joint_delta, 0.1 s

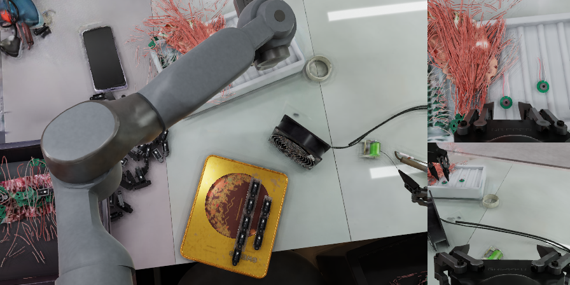R joints -121 72 70 134 19 -32 -37, 299 -345 156, 78 20 -59, 26 -97 1, 102. L joints -6 -82 62 -61 -149 22 -72, 595 -39 65, 23 3 -97, 14 -99 1, 38. Camera 186 93 1000, 24 -4 -97, -16 -99 0

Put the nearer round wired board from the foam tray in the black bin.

L505497503507504501507499
